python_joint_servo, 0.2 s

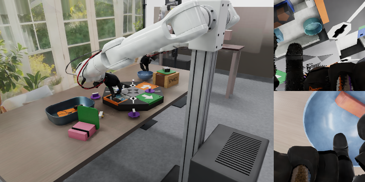R joints -38 -49 28 -64 -45 18 47, 568 -352 85, -22 13 -97, -83 50 26, 24, tips -7 -138 193, 4 -156 187, 0 -131 118, 8 -123 102, 20 -127 101. L joints 28 -64 -3 -38 107 -46 72, 462 119 71, -24 -2 -97, 10 -100 0, 24, tips -28 144 189, -13 165 183, -19 132 96, -3 134 89, 8 132 78. Camera -325 938 550, 56 -73 -38, -79 -61 0
right.servo_j([-0.668, -0.856, 0.482, -1.114, -0.790, 0.320, 0.829])
right.gripper.move(0.024)
right.move_thumb(-0.007, -0.138, 0.193)
right.move_index(0.004, -0.156, 0.187)
right.move_middle(0.000, -0.131, 0.118)
right.move_ring(0.008, -0.123, 0.102)
right.move_little(0.020, -0.127, 0.101)
left.servo_j([0.484, -1.119, -0.048, -0.661, 1.873, -0.798, 1.249])
left.gripper.move(0.024)
left.move_thumb(-0.028, 0.144, 0.189)
left.move_index(-0.013, 0.165, 0.183)
left.move_middle(-0.019, 0.132, 0.096)
left.move_ring(-0.003, 0.134, 0.089)
left.move_little(0.008, 0.132, 0.078)

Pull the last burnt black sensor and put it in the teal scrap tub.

right.gripper.move(0.027)
left.servo_j([0.484, -1.118, -0.046, -0.667, 1.874, -0.800, 1.249])
left.gripper.move(0.026)
left.move_index(-0.013, 0.165, 0.182)
